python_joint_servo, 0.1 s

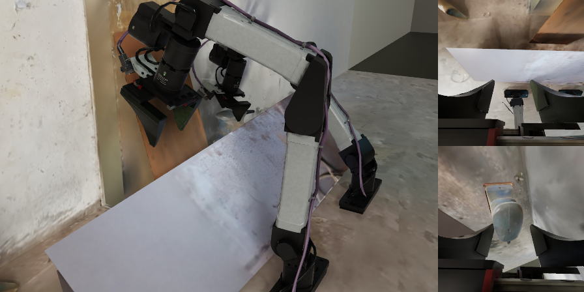R joints -10 133 134 -74 -6 -78, 497 -333 144, 30 5 -95, 89 -36 26, 87. L joints 12 86 110 -86 6 9, 280 277 315, 48 0 -88, 2 -100 1, 87. Camera -260 922 631, 50 -78 -39, -84 -54 -1
right.servo_j([-0.172, 2.325, 2.341, -1.297, -0.096, -1.361])
right.gripper.move(0.087)
left.servo_j([0.203, 1.504, 1.921, -1.502, 0.100, 0.158])
left.gripper.move(0.087)

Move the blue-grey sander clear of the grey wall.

right.servo_j([-0.165, 2.371, 2.296, -1.278, -0.080, -1.350])
